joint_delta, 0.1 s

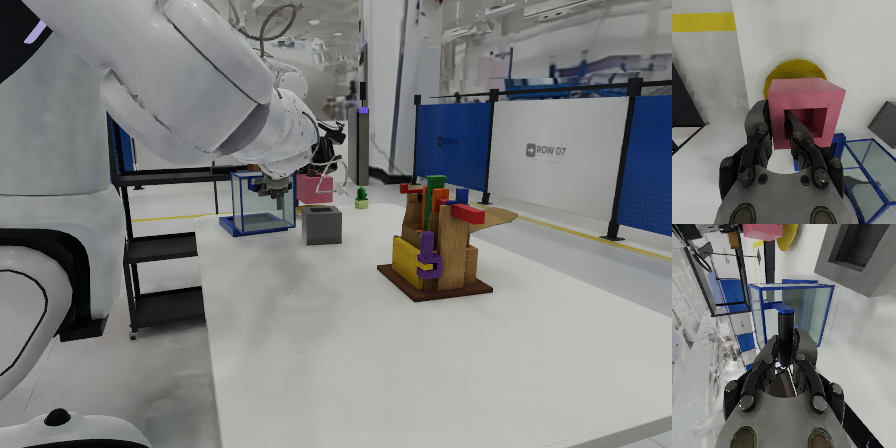R joints -42 -66 13 -91 30 15 22, 344 145 124, 9 88 -47, 7 -47 -88, 19. L joints 15 -34 -4 -71 1 14 -57, 512 411 96, 25 -4 -97, 2 -100 5, 15. Camera 161 -746 267, 33 91 -24, 94 -34 0

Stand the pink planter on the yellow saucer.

R499501499503499504498481 L495495499507502498499485
